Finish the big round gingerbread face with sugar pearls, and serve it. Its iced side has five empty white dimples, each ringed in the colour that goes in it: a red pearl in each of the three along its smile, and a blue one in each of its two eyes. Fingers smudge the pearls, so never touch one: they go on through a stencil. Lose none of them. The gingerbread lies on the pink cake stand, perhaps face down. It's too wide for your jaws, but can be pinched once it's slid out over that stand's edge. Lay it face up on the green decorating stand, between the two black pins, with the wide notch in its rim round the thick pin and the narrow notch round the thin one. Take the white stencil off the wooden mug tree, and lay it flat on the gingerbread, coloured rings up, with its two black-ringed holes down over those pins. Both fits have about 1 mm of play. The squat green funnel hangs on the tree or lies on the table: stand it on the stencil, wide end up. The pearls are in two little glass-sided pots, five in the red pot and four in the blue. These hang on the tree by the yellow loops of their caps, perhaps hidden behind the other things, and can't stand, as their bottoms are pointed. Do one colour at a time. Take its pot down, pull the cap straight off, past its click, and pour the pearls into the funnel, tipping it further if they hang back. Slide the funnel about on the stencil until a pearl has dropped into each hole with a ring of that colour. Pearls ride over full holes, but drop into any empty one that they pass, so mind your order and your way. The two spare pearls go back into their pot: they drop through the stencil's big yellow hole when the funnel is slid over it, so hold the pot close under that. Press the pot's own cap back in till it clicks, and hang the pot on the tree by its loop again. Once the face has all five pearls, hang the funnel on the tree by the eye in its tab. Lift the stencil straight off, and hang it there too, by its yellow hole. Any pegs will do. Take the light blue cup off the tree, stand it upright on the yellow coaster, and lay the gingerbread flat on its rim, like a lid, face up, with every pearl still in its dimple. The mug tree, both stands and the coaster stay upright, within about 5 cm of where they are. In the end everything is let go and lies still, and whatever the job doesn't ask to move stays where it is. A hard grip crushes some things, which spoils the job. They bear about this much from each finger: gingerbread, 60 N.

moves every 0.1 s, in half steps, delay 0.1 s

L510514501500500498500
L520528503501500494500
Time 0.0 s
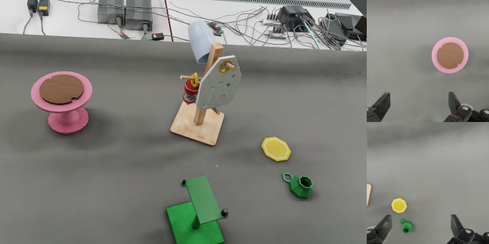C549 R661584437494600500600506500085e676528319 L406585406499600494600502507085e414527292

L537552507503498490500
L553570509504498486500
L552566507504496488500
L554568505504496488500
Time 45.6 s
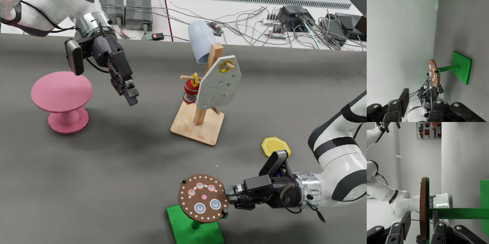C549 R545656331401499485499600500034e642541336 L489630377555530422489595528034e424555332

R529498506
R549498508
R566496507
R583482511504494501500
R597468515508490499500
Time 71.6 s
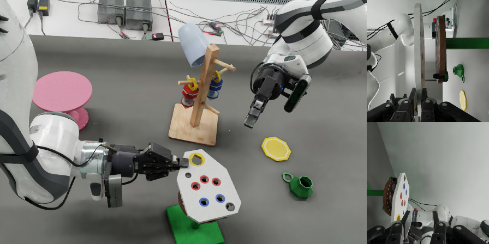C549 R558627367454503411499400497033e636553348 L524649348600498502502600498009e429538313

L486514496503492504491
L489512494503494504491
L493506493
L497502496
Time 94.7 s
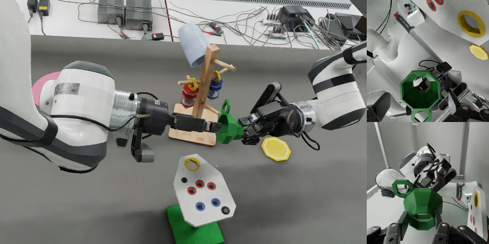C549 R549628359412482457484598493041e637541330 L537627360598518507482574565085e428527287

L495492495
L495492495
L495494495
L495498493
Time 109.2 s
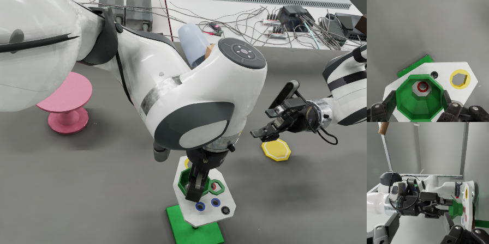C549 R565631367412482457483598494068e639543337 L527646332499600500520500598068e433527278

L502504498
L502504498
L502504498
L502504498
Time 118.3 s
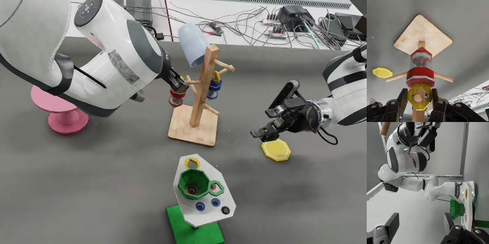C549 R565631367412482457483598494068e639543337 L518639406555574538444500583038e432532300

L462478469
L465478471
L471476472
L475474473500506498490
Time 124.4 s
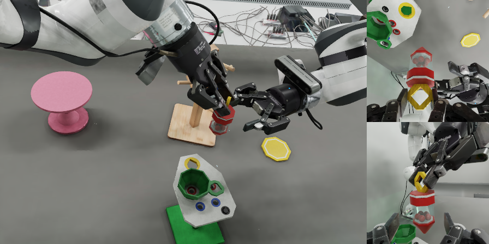C549 R544619361412499452452502588068e650533324 L539607357568570479528501596038e427525277

R500506500 L498496500
R500506498 L496498499
R500506498 L498498498
R500506498
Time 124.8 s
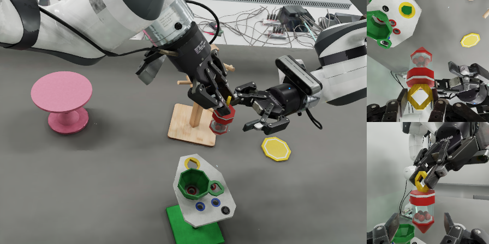C549 R544619361412499452452500588068e650533324 L539607357568570479528501596038e427525277

R500506498
R500506498
R500506498
R500506498
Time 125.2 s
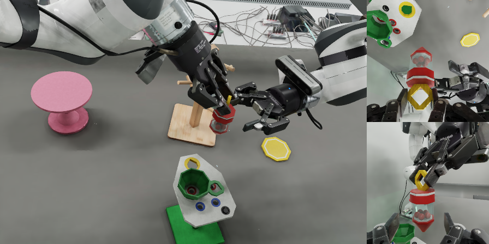C549 R544619361412499452452500588068e650533324 L539606357568570480528501596038e427525277

hold
hold
hold
hold
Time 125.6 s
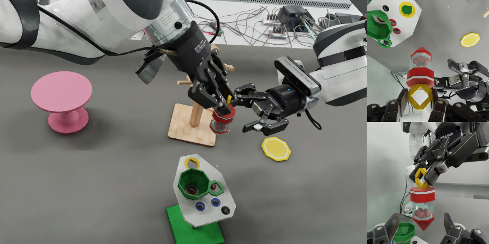C549 R544619360412499452452500588068e649534324 L539606357568570479528501596038e427525277

hold
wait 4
R491500493
R480502485500502502500
R470502480
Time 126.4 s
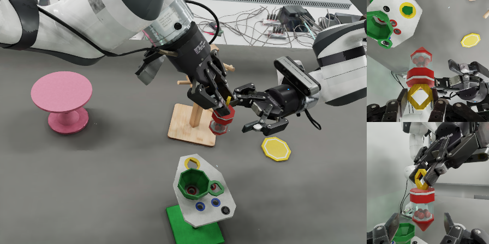C549 R544619360413499452452500587068e649534324 L539607357568570479528501596038e426525277

R462502479
R458502484498506502500
R453502490498508502500
R456504496498508500500
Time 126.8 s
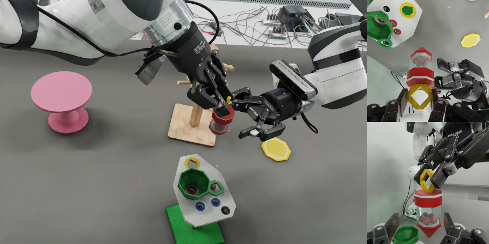C549 R541619355414498449449499586068e648534323 L539606357568570479528501596038e426525277

R460504501498510500500
R463502503498510500500
R467502506498510500500
R473500509498510500500
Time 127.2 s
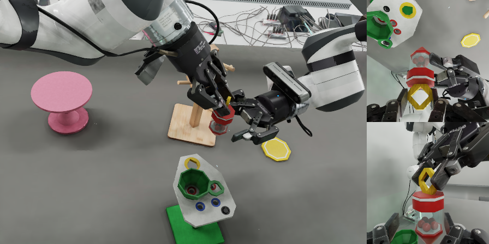C549 R537620353414498449449499586068e647534323 L539606357568570479528501596038e426525277

R478500511498510500500
R482500512498510502500
R482500512496510501500
R484500512496510501500
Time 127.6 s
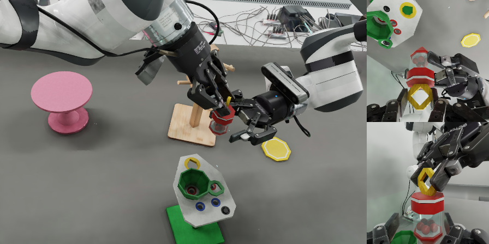C549 R536620353414498449449499586068e646534322 L539606357568570479528501596038e426525277

R484500512498508500500
R489502509498506500500
R491502505
R496500503498502500460
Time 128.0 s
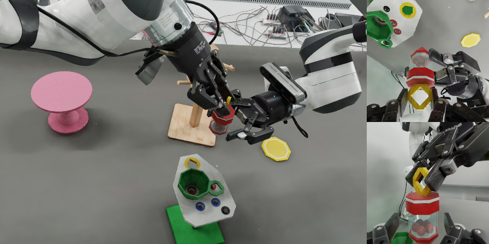C549 R534620354413498451451500587068e646535322 L539606357568570479528501596038e426525277

R498500502500502500460
R500500502500500500460
R500498500500500500460
R500498500500500500460
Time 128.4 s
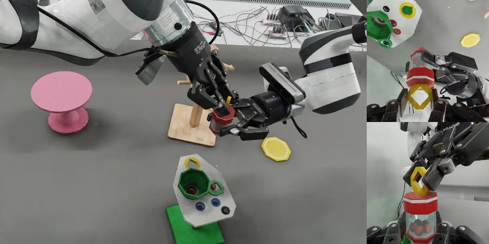C549 R534620354412497452452500588040e645535322 L539606357568570480528501596038e426525277

R500498500500500500460
R500498500500500500460
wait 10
L500492500
L500484502
L500476502
L500470502
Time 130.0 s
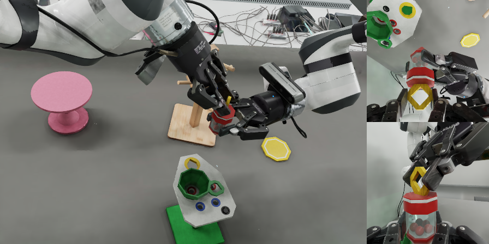C549 R534620354412497452452500588040e645535322 L539606357568570480528501596038e426525277

L500460500
R502502498 L500452500
R504504497 L502448500
R504504497 L500448500
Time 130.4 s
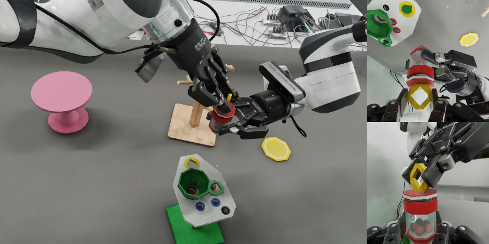C549 R533619355412497452452499588040e646535322 L539604357568570481527500596038e426525275

R504504497 L500458500
R504502499 L496468501
L494474503
L492474503
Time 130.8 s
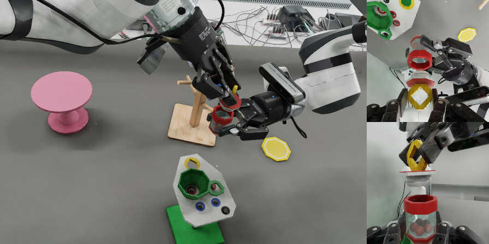C549 R534620354412498453453500588040e645535322 L540598357569570481527499596038e426525274

L492478503
L490484503
L490488503
L490492503
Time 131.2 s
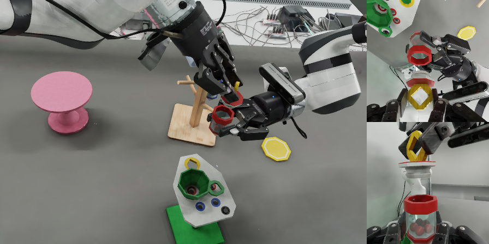C549 R534620354412498453453500588040e645535322 L540596357570569481527499596038e426525273

L490492503
L490492503
L492494503
L496496503
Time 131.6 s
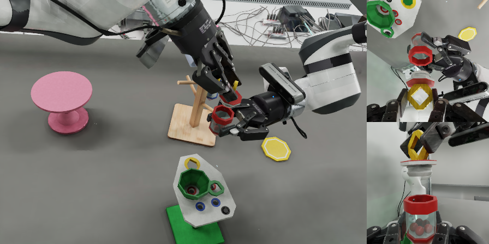C549 R534620354412498453453500588040e645535322 L539595357569570480527500596038e425525273

hold
hold
L504502501
L504502501
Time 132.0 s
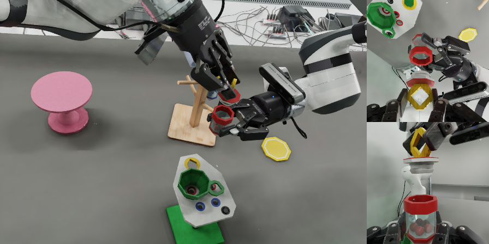C549 R534620354412498453453500588040e645535322 L538595357568570480528501596038e425525274

L504502501
L504502501
L504502501
L504502501
L504502501
L504502501
L504502501
L504502501
L504502501
L504502501
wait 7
L483502508502500502490
L466504514501500504490
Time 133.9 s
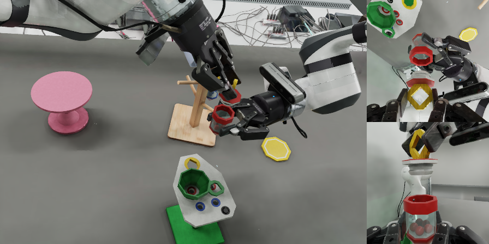C549 R534620354412497453453500588040e646535322 L539595357568570479528501596038e425525274

L430506529501498508490
L400508539501498510490
R506498485499498494490 L382536541500498512490
R510498471495496489490 L376560536500500512490
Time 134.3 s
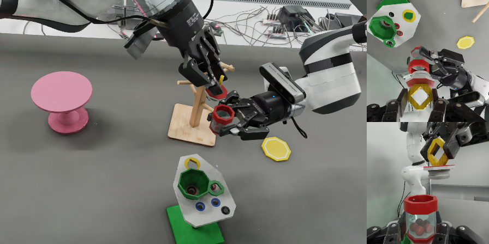C549 R534620354412497453453500588040e646534322 L531597362565574480527502596038e425525275

R519494444494496481490 L399600517499504508490
R524492424493500477490 L423630502497508504490
R526492392493506473490 L443650491498510502490
R533494369491510473490 L455660492498510500490
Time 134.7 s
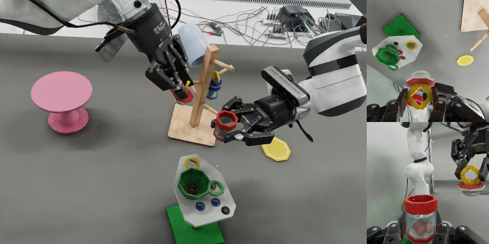C549 R536621349412502452452506588040e651532320 L517611366561577479527505596038e424525278

R532512365491514475490 L461660493501508496490
R526526374491516477490 L463656491501506492490
R517538403488516470490 L463652487502506488490
R505542428485514464490 L462650483502506486490
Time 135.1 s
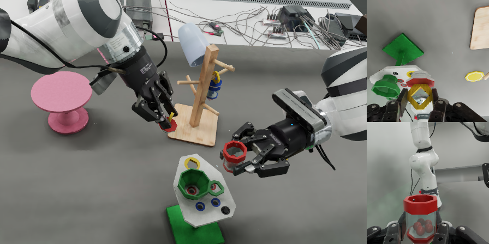C549 R540624330411513456458515589040e666528313 L511635365559577474532507595038e425527287

R493530461482512455490 L462648479504504484490
R484516484478510451490 L463648477504504482490
R482506496478506449490 L463644477504504484490
R480502501479502447490 L462640479504504484490
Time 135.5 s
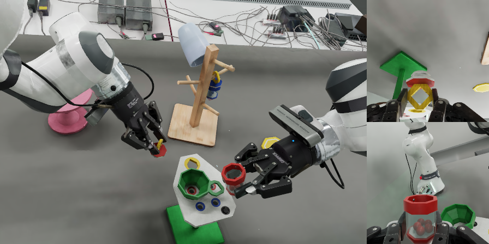C549 R542630323413526458466530589040e671527310 L508655362562574472535505593038e427530297

R477500505481502445490 L468618484504502486490
R475502505481502445490 L473598488504502488490
R473504503483502447490 L481574493505500491490
R473508503483502447490 L488556500505498493490
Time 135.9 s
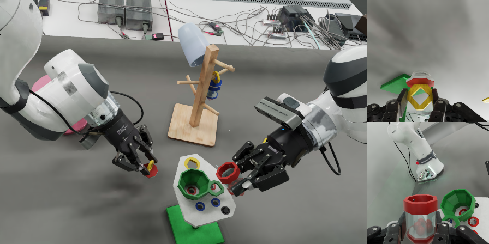C549 R542631323423544453477550584040e671527310 L503675359565570470538504592038e428537311

R473512505486502456490 L491544505505498495490
R471518506489502462490 L493542507505496495490
R471520504495500475490 L493528507505496495490
R473520503498500484490 L493518505505496495490
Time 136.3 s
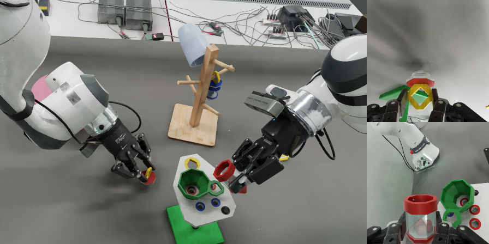C549 R541630324435556449491561579040e670527310 L503684358566569470539503592038e428541317

R476516501499498490490 L493508505504498497490
R478512499499498494490 L491500505506498497490
R478508499 L491498505506498497490
R478506499 L490500503506498497490
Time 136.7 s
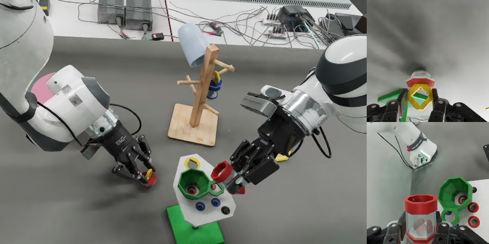C549 R541631324437558449494562578040e668527310 L503686358566569470539503592038e429543319

R480506501 L490498501
R486506500 L490500497
R492506501 L491500493
L495498493
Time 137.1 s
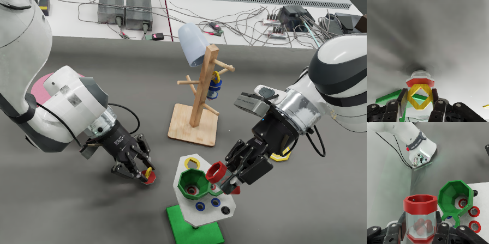C549 R538632324438559448494563578040e665527310 L502686360567568472538500592038e428543319

L497496494
R504496501 L499494496
R504494501 L500494498
R504494501 L500494500
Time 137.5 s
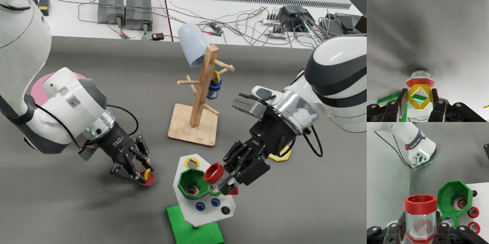C549 R537633324438559448494563578040e664528310 L502687359567568472538500592038e428543319

R504494501 L500494500
R504494501 L500492500
R504494499 L500494498
R504494499 L500494498
R504494499 L500498498
R504494497
R504496499
